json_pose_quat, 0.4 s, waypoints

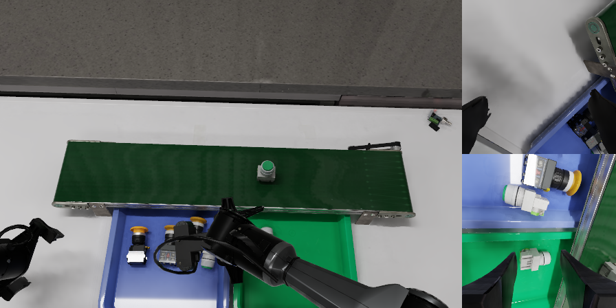R 250 -25 105, 26 -6 -96, 96 14 25, 42. L 216 334 93, 31 -19 -93, 75 -56 36, 99. Camera 17 -7 871, 48 -1 -88, 1 -100 2
{"right": {"position": [0.250, -0.025, 0.105], "rotation": [0.119, 0.654, 0.745, 0.066], "gripper": 0.042}, "left": {"position": [0.216, 0.334, 0.093], "rotation": [0.158, 0.877, 0.443, 0.099], "gripper": 0.099}}

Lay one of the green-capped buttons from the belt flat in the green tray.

{"right": {"position": [0.228, 0.003, 0.090], "rotation": [0.137, 0.349, 0.927, 0.017]}, "left": {"rotation": [0.158, 0.877, 0.442, 0.099], "gripper": 0.100}}
